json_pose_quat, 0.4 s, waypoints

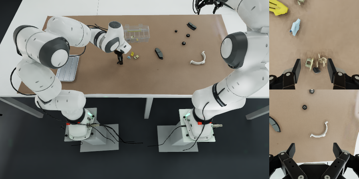R 520 -410 337, -6 -6 -100, -3 -100 6, 87. L 407 131 23, 1 1 -100, -99 -15 -1, 54. Camera -302 3 987, 43 2 -90, 1 -100 -2
{"right": {"position": [0.520, -0.410, 0.337], "rotation": [0.030, 0.999, -0.017, -0.032], "gripper": 0.087}, "left": {"position": [0.407, 0.131, 0.023], "rotation": [0.006, -0.759, 0.651, -0.002], "gripper": 0.054}}

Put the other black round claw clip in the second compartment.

{"right": {"gripper": 0.088}, "left": {"position": [0.409, 0.130, 0.015], "rotation": [0.002, -0.759, 0.651, 0.000]}}
